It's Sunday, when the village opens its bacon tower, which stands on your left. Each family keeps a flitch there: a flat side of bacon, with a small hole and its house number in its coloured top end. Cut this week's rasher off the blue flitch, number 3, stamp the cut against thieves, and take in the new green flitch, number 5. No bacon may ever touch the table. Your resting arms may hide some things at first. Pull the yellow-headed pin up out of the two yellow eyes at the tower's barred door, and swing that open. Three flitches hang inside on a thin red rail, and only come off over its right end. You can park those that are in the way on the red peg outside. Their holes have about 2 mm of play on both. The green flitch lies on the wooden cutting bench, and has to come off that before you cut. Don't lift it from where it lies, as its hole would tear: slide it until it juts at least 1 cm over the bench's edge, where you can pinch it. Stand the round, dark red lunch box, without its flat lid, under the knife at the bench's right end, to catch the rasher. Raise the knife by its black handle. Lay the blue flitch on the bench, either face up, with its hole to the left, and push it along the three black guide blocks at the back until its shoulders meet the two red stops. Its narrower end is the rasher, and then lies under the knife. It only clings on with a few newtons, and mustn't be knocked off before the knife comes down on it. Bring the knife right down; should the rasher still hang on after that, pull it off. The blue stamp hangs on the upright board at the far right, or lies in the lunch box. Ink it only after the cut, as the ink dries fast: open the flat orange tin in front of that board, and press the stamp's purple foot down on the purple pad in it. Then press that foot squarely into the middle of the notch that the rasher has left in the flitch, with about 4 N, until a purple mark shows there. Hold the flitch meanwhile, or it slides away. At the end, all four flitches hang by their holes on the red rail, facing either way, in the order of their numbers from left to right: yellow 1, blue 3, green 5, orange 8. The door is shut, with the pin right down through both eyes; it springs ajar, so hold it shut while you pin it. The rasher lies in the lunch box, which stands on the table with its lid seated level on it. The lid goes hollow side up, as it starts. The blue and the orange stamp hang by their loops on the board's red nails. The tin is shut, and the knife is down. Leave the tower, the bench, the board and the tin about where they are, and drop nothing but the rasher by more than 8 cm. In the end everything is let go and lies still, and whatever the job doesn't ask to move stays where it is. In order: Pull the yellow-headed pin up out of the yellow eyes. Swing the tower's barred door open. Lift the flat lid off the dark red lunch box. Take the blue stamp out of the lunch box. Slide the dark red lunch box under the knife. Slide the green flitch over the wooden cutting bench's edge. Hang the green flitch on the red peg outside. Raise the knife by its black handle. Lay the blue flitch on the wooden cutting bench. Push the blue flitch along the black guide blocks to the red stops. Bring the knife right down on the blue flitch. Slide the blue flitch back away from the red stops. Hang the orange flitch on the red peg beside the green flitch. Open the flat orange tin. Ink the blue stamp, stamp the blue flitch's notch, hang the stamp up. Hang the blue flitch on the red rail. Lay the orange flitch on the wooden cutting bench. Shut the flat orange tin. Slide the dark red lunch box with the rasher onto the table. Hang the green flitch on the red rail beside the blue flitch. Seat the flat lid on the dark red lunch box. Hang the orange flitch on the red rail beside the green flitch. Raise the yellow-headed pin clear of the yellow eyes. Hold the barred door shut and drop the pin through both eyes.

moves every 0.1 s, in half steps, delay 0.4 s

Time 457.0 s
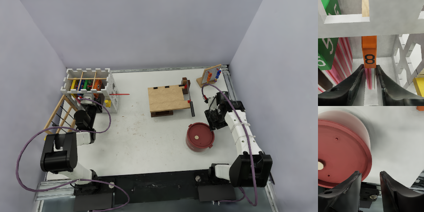C561 R569721333495597523597500525027 L415712383506500600600497494014

L458500505500484502490
L458500505500484502490
L458500505500484502490
L458500505498484502490
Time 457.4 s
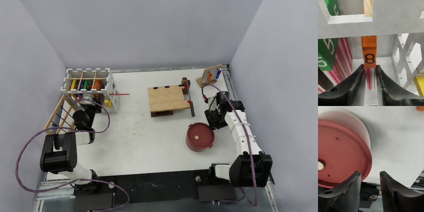C561 R569721333495597523597500525027 L415712383508500600600497492014

L462500506498486502490
L478502505498490502490
L504502504
L518502505500506502490
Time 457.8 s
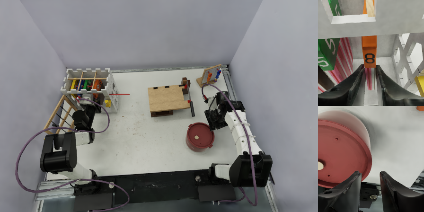C561 R569721333495597523597500525027 L412712383505500600600497495014

L520500505500508500490
L516500503500506500490
L516500503500506500490
L514502503500506500490
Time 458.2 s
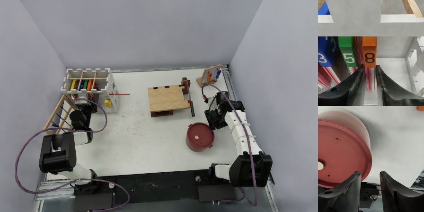C561 R569721333495597523597500525027 L406712383497501600600498503014

L510502501
L504502500
L504502500
hold
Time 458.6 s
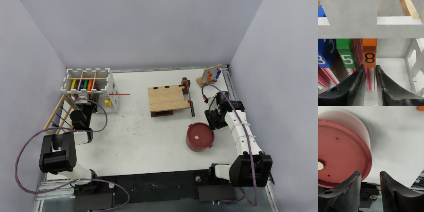C561 R569721333495597523597500525027 L407712383498501600600498502014

hold
hold
hold
hold
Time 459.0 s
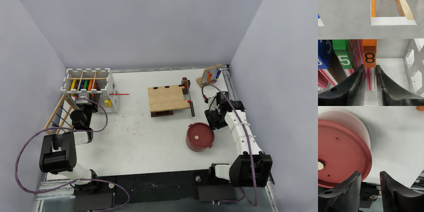C561 R569721333495597523597500525027 L408711383499500600600498501014

hold
R477494515510508505500 L498498500500500500514
R456490529520518507500 L498498498
R430486534525516510500 L498498498500500500514
R416482535529514510500 L498504496
R412476530533510510500 L496510494
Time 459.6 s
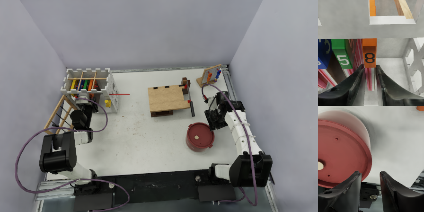C561 R569721333494597523597500524027 L408712383499501600600498501014

R440476526528510508500 L496512494
R440476526528510508500 L497512488
R436476530528510508500 L499510480
R420474531531506510500 L502510474496502500500
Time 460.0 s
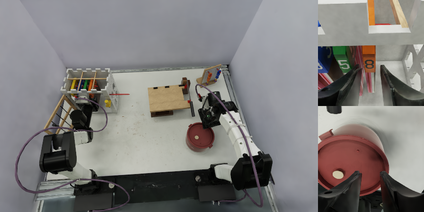C561 R556720337491594532597501523027 L408710384500498600600498500028

R438476526527506510500 L504510474
R440474528527508510500 L503518454492502497500
R436472530529508510500 L502522438490500497500
R418468531531504510500 L499524420488500497500
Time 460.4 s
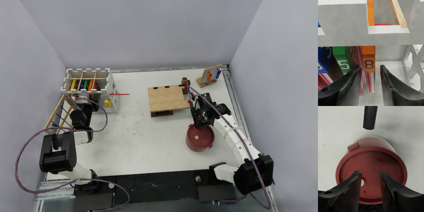C561 R545719339488591540597502524027 L409709384500497600600499500028

R408468530533502512500 L492538413480496495500
R409468536533506512500 L486560411468492492500
R411468540533506514500 L484580409459490489500
R409466542533506514500 L483576421457488489496
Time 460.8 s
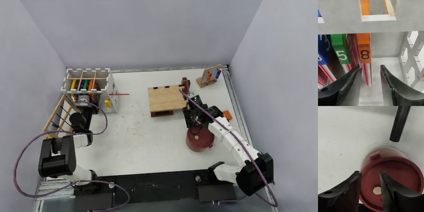C561 R534717340484586549596503526027 L410709377502497600600499498028

R405460544535506516500 L480566433459486489500
R401452546537506516500 L478558440461484489500
R397446547539506519500 L473556446461482489500
R397440547539506521500 L469550452461480487500
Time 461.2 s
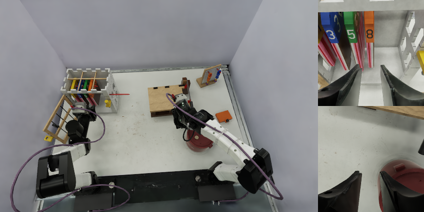C561 R521717342480580556595503530027 L408709366499503600600497501027

R397440547539506523500 L467540460461480487500
R425444541533508520500 L472534470469482490500
R423444541531506520500 L470526470471482490494
R417442539533506520500 L470526466469480490494
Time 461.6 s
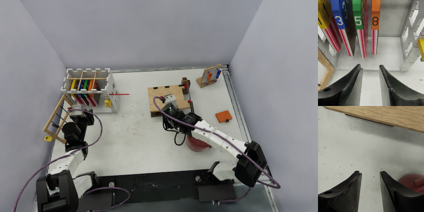C561 R507716344476573564594502533027 L406709360495513599600496505024

R399440540535504520500 L464516464469478488495
R418446533529504518500 L472514470475480490500
R420444533529504518500 L470514466473480490500
R420440535531506520500 L470520462469478488500
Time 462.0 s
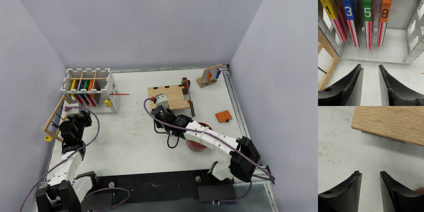C561 R496714347472565571594503534027 L403709358490522597599495511019

R404436536535504522500 L465510458467476488500
R420444529529504520500 L470510462473478490500
R422444529529504518500 L469510458471478490492
R420440533531504518500 L467516454467476488492
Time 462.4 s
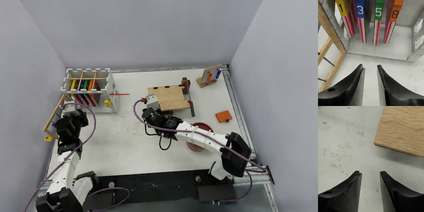C561 R484713349469557576593502537027 L400706356485529595598494517018

R402434534535502518500 L461506449463472488495
R422442525529500516500 L471510456471476488500
R424442525529500514500 L471514452467476488500
R422438527529502516500 L467520448461474485500
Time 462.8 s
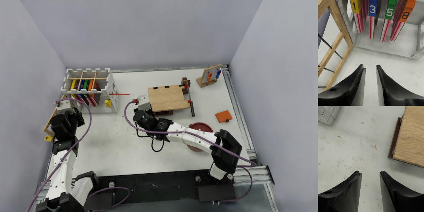C561 R473711351465548580593504538027 L396702353479537591597494525011

R404432530533502518500 L462508443459472485500
R424442521527502516500 L469510454467476488500
R427448519527500514500 L471516448465476488495
R426444523529502514500 L472518444461474485495
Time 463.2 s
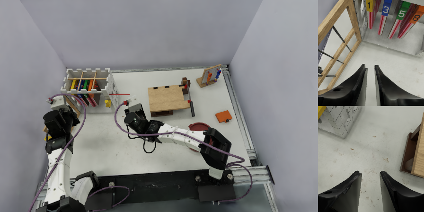C561 R461709353462540584592503540027 L392697350473545585594494533010

R408436528533502518500 L464504442459472485500
R400452526529498516500 L457492447457474483496
R402468522523496514500 L455494449455480481500
R422470521519498513500 L465508454457484479500
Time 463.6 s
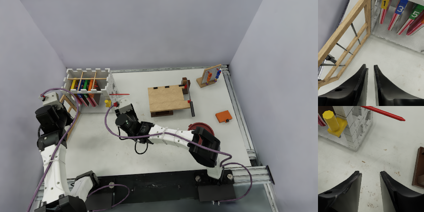C561 R449708355459531586591502542027 L388692346468554578591495541001

R440480532515500513500 L457520455452488475500
R449486541513500511500 L447526456448490473500
R464480538511500511500 L458524463457492475500
R475482539509502511500 L454534465457494475500
